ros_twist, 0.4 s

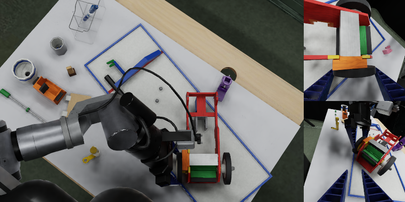R 211 -136 107, 24 88 -42, 96 -16 21, 32. L 269 3 58, 10 -63 -77, -77 -54 35, 84. Camera 146 -2 1197, 19 14 -97, 59 -81 0

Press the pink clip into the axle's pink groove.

right_twist: {linear: {x: -0.088, y: -0.016, z: -0.091}, angular: {x: 0.32, y: 0.24, z: -0.43}}
right_gripper: {position: 0.032}
left_twist: {linear: {x: 0.000, y: 0.000, z: 0.000}, angular: {x: 0.00, y: 0.00, z: 0.00}}
left_gripper: {position: 0.043}
